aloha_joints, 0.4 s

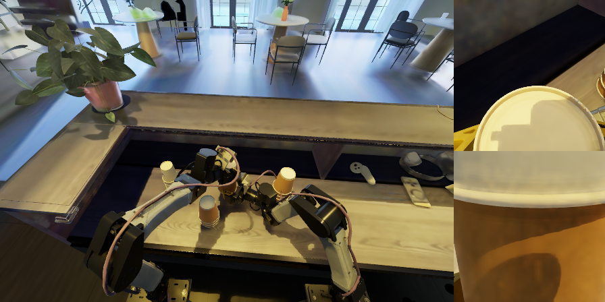R joints 39 130 57 71 -22 0, 389 79 92, 50 87 -3, 87 -50 -2, 81. L joints -26 87 61 -2 11 6, 398 78 209, 69 -55 -47, -63 -78 -1, 60. Camera -80 76 811, 69 2 -73, 4 -100 1
[-0.460, 1.516, 1.060, -0.041, 0.183, 0.112, 0.63, 0.675, 2.269, 0.994, 1.245, -0.379, 0.009, 0.85]

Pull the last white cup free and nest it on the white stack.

[-0.481, 1.475, 1.098, -0.005, 0.118, 0.068, 0.59, 0.681, 2.242, 0.966, 1.125, -0.379, -0.005, 0.82]
